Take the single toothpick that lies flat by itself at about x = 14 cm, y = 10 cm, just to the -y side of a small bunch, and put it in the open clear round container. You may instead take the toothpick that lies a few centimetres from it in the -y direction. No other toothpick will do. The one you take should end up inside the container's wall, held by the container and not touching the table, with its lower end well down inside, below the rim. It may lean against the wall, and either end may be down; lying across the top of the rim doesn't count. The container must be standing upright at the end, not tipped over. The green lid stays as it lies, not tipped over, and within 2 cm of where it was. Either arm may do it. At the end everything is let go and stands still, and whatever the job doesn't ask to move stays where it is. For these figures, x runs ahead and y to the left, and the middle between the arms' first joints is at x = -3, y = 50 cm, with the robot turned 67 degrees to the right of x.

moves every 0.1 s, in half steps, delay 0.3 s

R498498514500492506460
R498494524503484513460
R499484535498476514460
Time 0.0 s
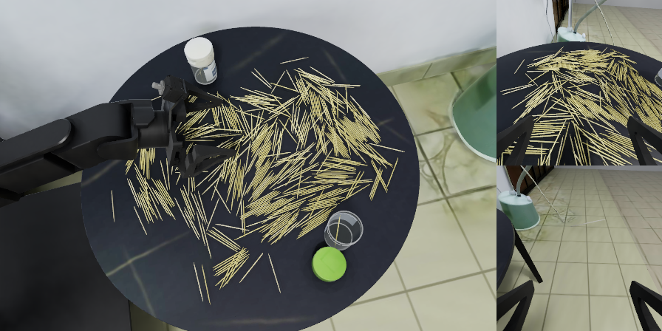C567 R508626213590537522525497403099e395621172 L482624325590537523526496404099e363622304

R506470541493472511471
R506468547493470511487
R503474550493470513500
R503478550491470512500
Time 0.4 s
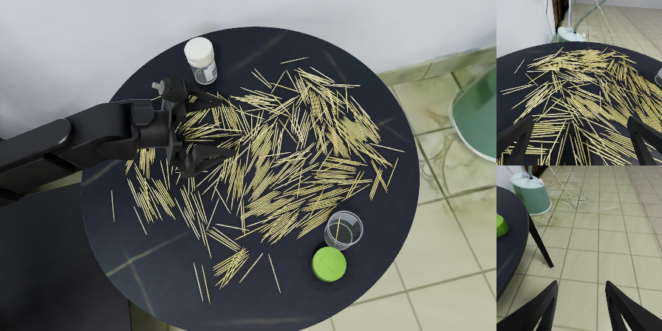C567 R506628218581549533537500407044e398621170 L482624325590537523526496404099e363622304

R503480552491470512500
R503486550489470511500
R504492549486470513500
R504498549486470513500
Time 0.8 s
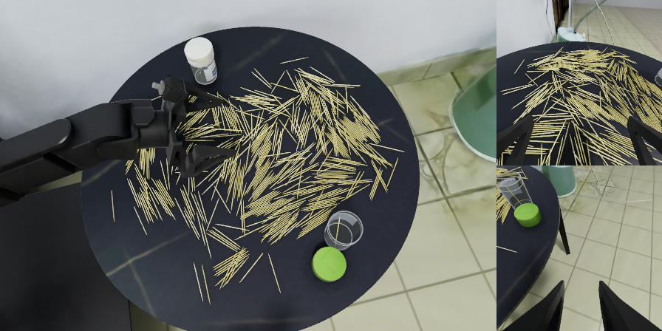C567 R504625228565561545557501418035e410619167 L482624325590537523526496404099e363622304

R506498549487472511500
R502500548484472512500
R501500550484470512500
R504500549483470510500
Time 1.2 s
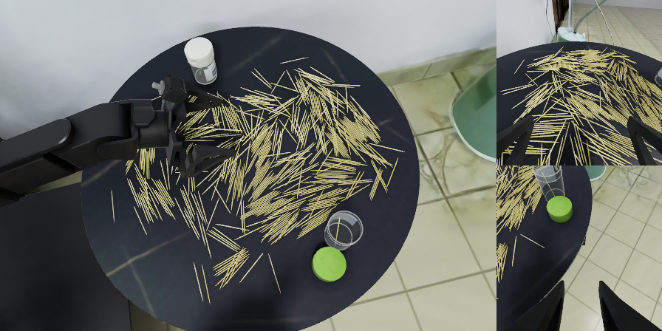C567 R503624239547572551574500432035e423617168 L482624325590537523526496404099e363622304

R504504547483472510500
R502506548483472510500e582458509
R501506552482472512500e586452510
R504508538476470506500
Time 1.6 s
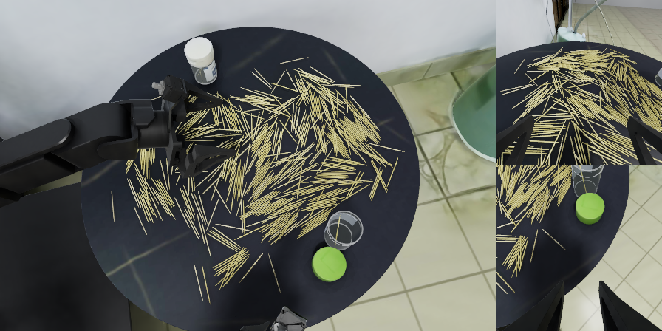C567 R502624248530582550587499450035e436612172 L482624325590537523526496404099e363622304

R507508535478472506500
R499512541480472507500e574446524
R499508551482470506500e577438529
R502508540477468502500
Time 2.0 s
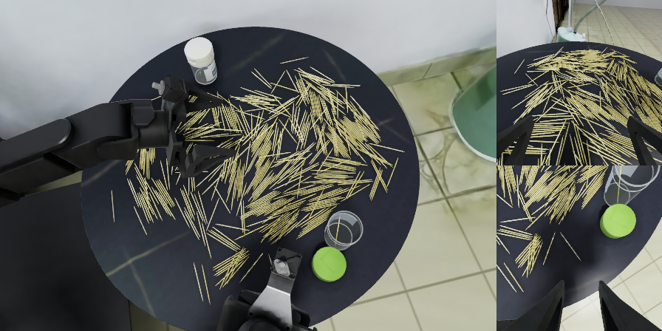C567 R501625257514590541595499470035e451604175 L482624325590537523526496404099e363622304

R507512529477474502500
R496516540480472505500e556442546
R489512551482468504500e558434553
R506508533476470496500
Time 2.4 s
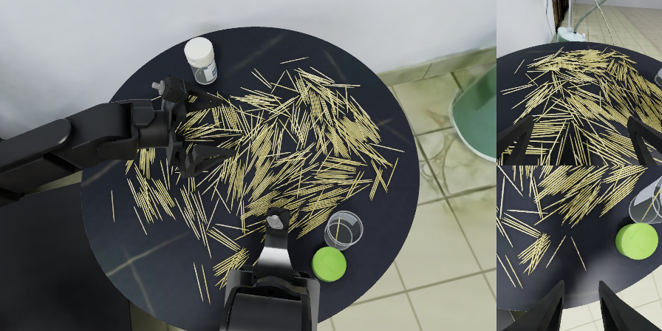C567 R501627263504596528600498491035e464594180 L482624325590537523526496404099e363622304

R502510532480472499500
R493512533481470501500e536442559
R494508530480472499500e539434558
R511502513485484494500
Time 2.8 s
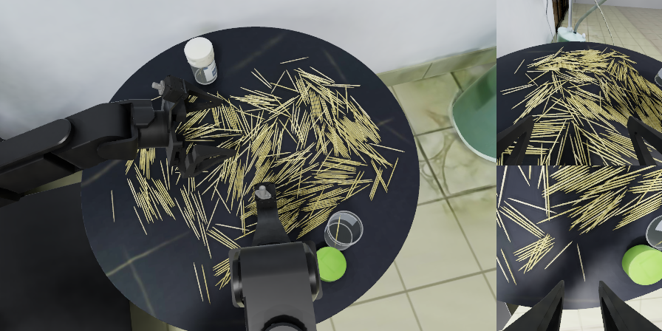C567 R500629268500599513599499513035e474583189 L482624325590537523526496404099e363622304

R502506515
R495514511
R494516509e514470508
R489514511e518462509
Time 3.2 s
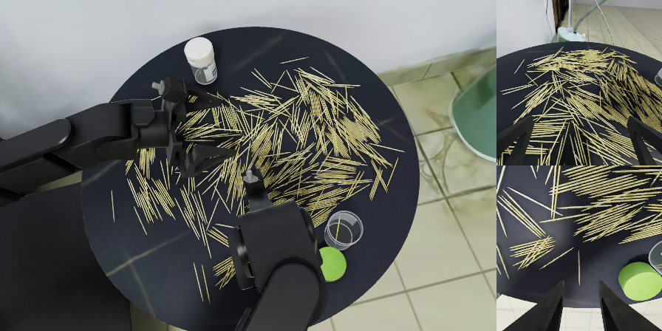C567 R500630271500600502596499528035e479574197 L482624325590537523526496404099e363622304

R507504498497496495500
R515494498
R509500496
R507504496e512470501
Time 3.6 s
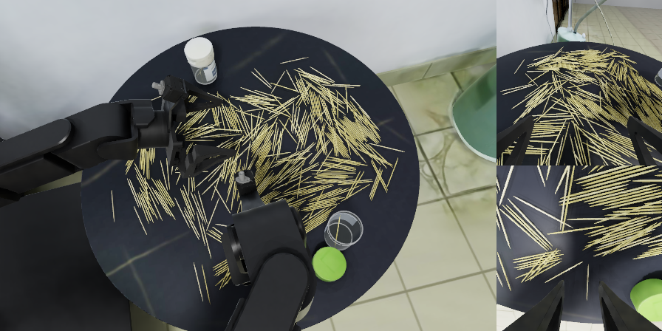C567 R497634273498600502595501530035e480571199 L482624325590537523526496404099e363622304

R508506494e515464504
R516500488
R512498493
R505504497
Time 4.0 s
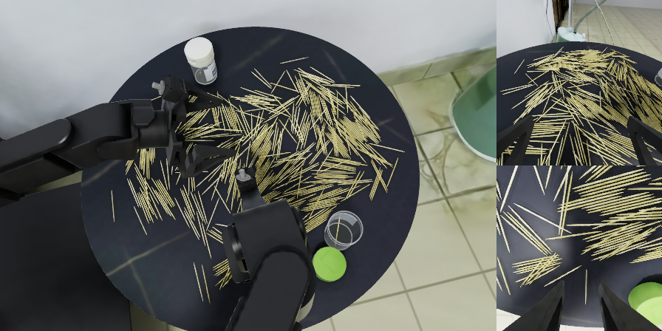C567 R497635274498600503595501530035e482569199 L482624325590537523526496404099e363622304

R505504497e507480504
R505504497e509476506
R513500491
R513498497
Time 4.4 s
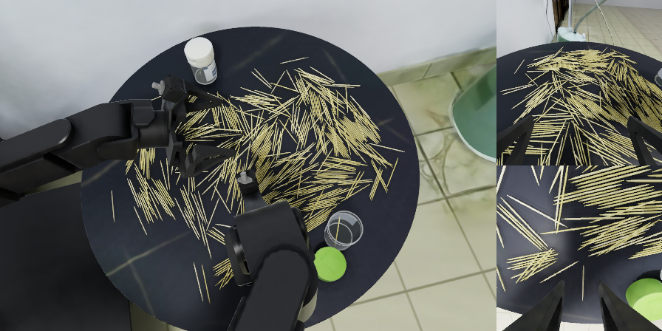C567 R498636273499600503595500530035e483566199 L482624325590537523526496404099e363622304

R509502496
R510502494
R507502496e505482503
R507502498e505482503
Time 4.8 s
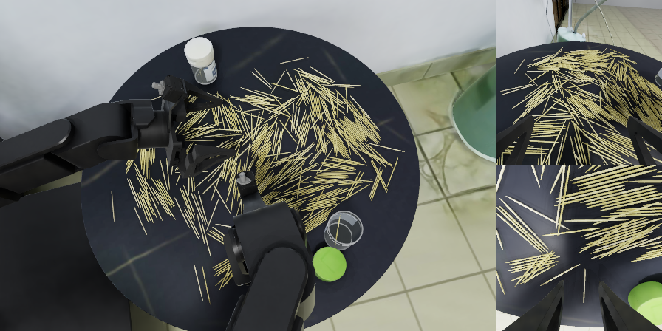C567 R498636273499600502595500530035e483564200 L482624325590537523526496404099e363622304

R512496493
R513494497
R511496499
R509496498
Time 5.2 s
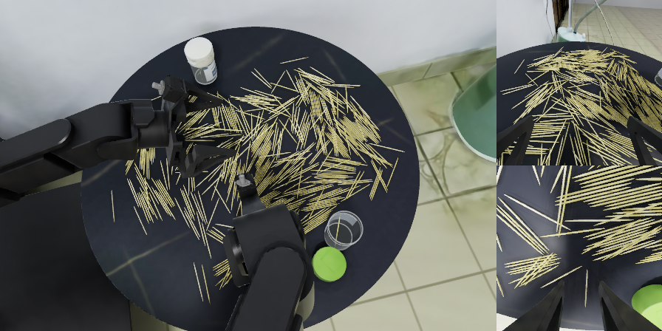C567 R497637273499600502595501531035e484562201 L482624325590537523526496404099e363622304

R507496498
R504498499
hold
hold
